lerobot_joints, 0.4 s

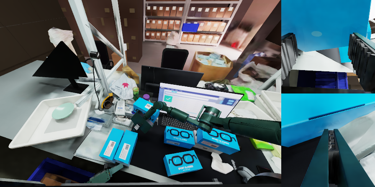R joints -49 93 49 -43 62 66 -114, 388 60 76, -21 57 -79, 60 72 36, 0. L joints 114 75 -40 -88 -37 -17 -30, 165 136 64, 50 -81 -29, -11 -39 91, 51. Torso joints 14. Base. Camera 56 1 810, 71 0 -70, -1 -100 0
{"right_j1.pos": -49.2, "right_j2.pos": 92.6, "right_j3.pos": 49.0, "right_j4.pos": -43.3, "right_j5.pos": 62.3, "right_j6.pos": 65.9, "right_j7.pos": -113.8, "right_grip.pos": 0, "left_j1.pos": 114.0, "left_j2.pos": 75.4, "left_j3.pos": -39.6, "left_j4.pos": -87.7, "left_j5.pos": -37.0, "left_j6.pos": -17.5, "left_j7.pos": -30.0, "left_grip.pos": 64, "t1.pos": 14.0, "forward.pos": 0.0, "left.pos": 0.0, "turn_left.pos": 0.0}

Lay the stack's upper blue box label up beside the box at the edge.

{"right_j1.pos": -48.9, "right_j2.pos": 93.4, "right_j3.pos": 49.4, "right_j4.pos": -41.3, "right_j5.pos": 62.4, "right_j6.pos": 65.7, "right_j7.pos": -114.9, "right_grip.pos": 0, "left_j1.pos": 113.3, "left_j2.pos": 75.4, "left_j3.pos": -39.0, "left_j4.pos": -86.4, "left_j5.pos": -37.2, "left_j6.pos": -18.4, "left_j7.pos": -30.8, "left_grip.pos": 62, "t1.pos": 14.0, "forward.pos": 0.0, "left.pos": 0.0, "turn_left.pos": 0.0}
